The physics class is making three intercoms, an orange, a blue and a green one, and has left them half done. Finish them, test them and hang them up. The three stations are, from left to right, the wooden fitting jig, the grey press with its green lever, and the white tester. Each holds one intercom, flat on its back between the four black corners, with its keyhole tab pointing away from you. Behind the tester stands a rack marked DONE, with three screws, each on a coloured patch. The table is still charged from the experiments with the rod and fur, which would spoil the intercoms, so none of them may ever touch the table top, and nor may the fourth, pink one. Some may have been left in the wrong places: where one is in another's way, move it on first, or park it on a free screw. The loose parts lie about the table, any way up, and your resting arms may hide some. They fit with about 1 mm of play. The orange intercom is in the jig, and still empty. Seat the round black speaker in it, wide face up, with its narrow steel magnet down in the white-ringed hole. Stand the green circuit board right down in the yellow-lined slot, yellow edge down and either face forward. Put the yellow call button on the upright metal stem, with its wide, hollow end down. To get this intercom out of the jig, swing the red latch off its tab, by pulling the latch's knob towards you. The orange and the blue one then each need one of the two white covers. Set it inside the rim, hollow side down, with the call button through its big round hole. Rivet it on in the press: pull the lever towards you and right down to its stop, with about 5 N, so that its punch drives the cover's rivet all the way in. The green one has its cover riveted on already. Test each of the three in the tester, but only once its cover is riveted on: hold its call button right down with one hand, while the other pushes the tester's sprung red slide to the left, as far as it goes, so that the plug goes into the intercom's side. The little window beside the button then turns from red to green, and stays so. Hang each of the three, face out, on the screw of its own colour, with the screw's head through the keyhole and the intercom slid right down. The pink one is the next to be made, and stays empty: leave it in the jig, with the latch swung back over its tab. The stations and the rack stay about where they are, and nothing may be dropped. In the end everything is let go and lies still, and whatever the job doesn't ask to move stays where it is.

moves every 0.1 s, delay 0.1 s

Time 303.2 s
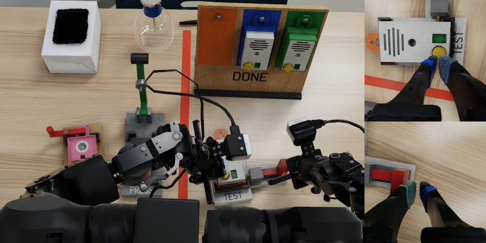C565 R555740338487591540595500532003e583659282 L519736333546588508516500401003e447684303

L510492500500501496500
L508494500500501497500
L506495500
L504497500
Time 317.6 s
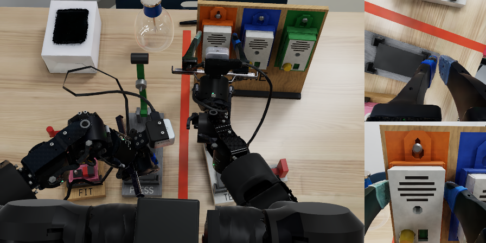C565 R514703397507490599600500493060e531685301 L486725331550587505529489405003e420673293

R499508499
R500506499e502498504
R500504499e503499503
R500502499
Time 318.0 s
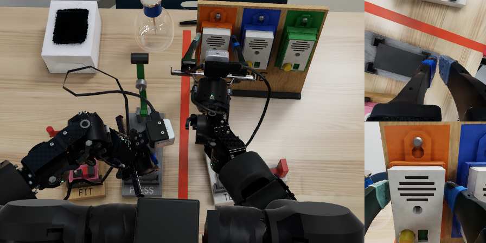C565 R514704397507489599600503493060e530684302 L486725331550587505529489405003e420673293

R501503499
R501503499
R501503499
R501502500
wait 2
R500501500500500499514 L496488500500500500540
R500501500500500499512 L493475500500500500540
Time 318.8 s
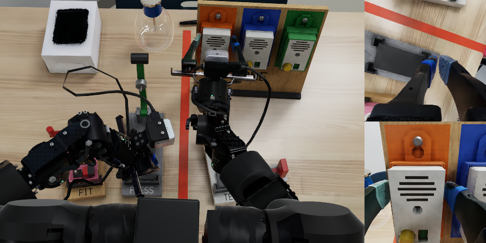C565 R514704397507489599600502493061e531684302 L486724331550587504528488405010e419673293

R500501500500500500510 L491469503502500500540
L491468504502500501534
R500501485 L494481502501500501522
R500500471 L497492503502500500509
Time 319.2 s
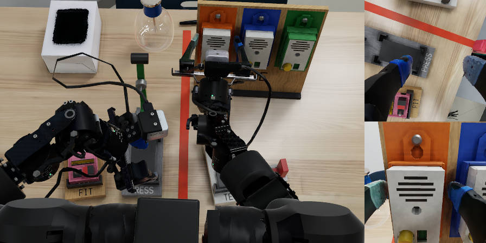C565 R514704396507489599600501493071e532684300 L483714330550587504528488405064e416669294

R508504455498499500500
R517506447496498500500
R534508449493496500500
R545510455491495500500
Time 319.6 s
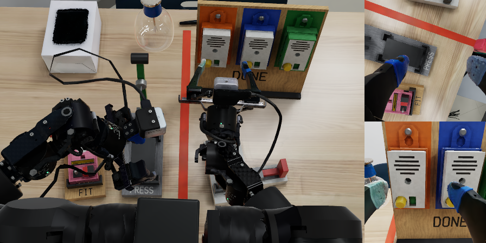C565 R519706380505494600600501495071e543688285 L483713331549587505528489405069e415668294

R553510459490495499500
R552510459490495499500
R551510459490495498500e538472460
R551511459490495498500e533468463
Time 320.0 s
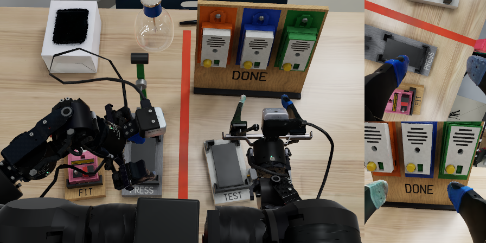C565 R539711363498508600600500502071e563681269 L483713331549587505528489405069e415668294

R554511459490496499500
R554511459490496498500
R546510464491496498500
R539510470492496498500
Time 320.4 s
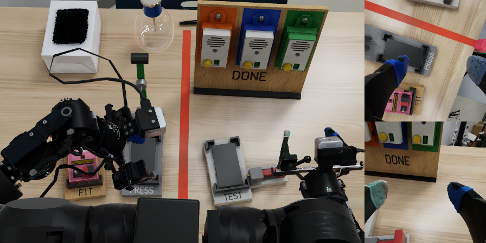C565 R559715347492522597600501509071e574668258 L482713331549587505528489405069e415668294

R523507483495498499500
R509503493 Le498496503
Le498496503
hold
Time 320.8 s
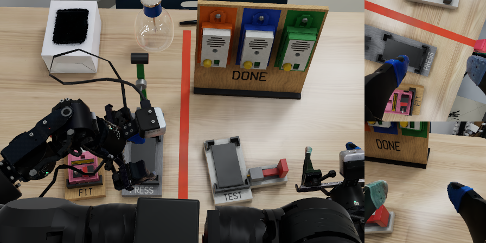C565 R567717342490528595599499511071e578662257 L483713331550587505528489405069e415668294

hold
hold
hold
hold
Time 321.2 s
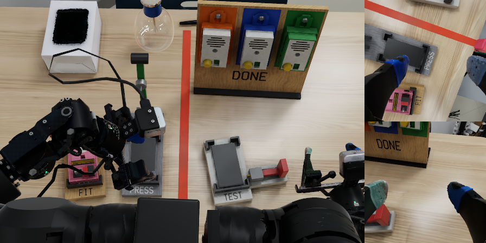C565 R567717341490528595599500511071e578662257 L482713331549587505528489405069e415667294

hold
hold
hold
hold
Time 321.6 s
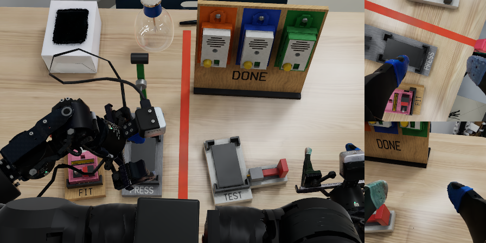C565 R567717341489528595599500511071e578662256 L482713331550587505528489405069e415667294

hold
hold
hold
hold
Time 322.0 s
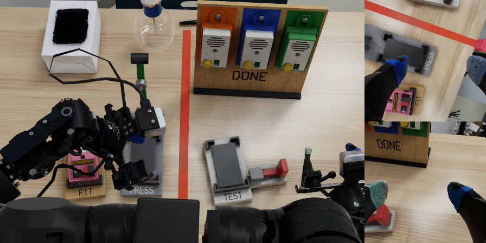C565 R567717341489528595599500511071e578662256 L482713331549587505528489405069e415667294

hold
hold
hold
hold
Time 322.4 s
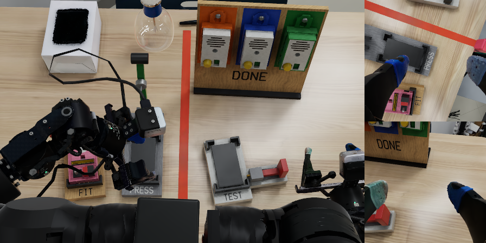C565 R567717341489528595599500511071e578662256 L482713331550587505528489405069e415667294

done
